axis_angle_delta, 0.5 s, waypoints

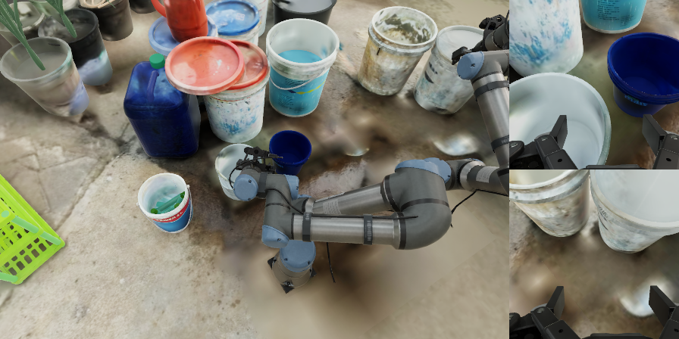R 240 -590 436, 37 -30 -88, -65 -76 -2, 87. L 364 242 219, 56 -49 -67, -68 -74 -3, 78. Camera -205 583 1249, 46 -26 -85, -50 -87 0

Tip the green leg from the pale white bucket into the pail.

right position: 0.0 0.0 0.0; gripper: 8.7
left position: 0.0 0.0 1.1; rotation: 0.86 -0.51 0.02 0.6; gripper: 8.8
